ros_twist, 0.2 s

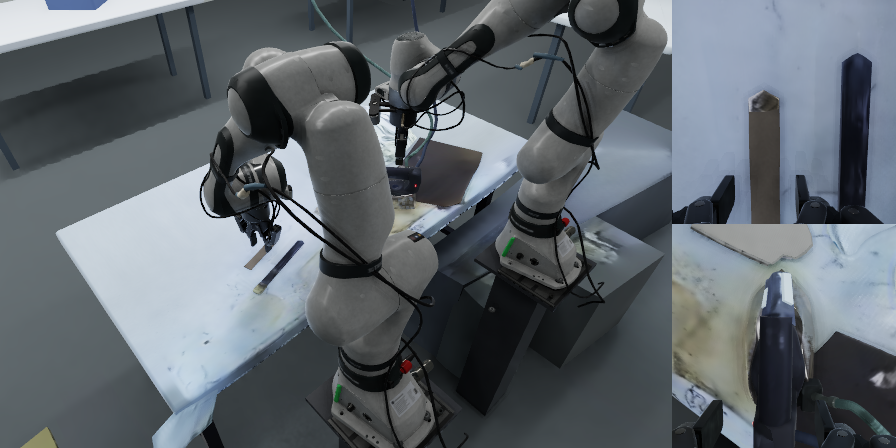R 399 -223 170, 0 -1 -100, 65 -76 1, 68. L 491 226 34, -1 0 -100, -95 -31 1, 47. Camera -326 682 950, 55 -49 -68, -67 -74 0

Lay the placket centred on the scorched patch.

right_twist: {linear: {x: 0.000, y: 0.000, z: 0.000}, angular: {x: 0.00, y: 0.00, z: 0.00}}
right_gripper: {position: 0.068}
left_twist: {linear: {x: 0.005, y: 0.001, z: -0.033}, angular: {x: 0.00, y: 0.00, z: 0.00}}
left_gripper: {position: 0.047}
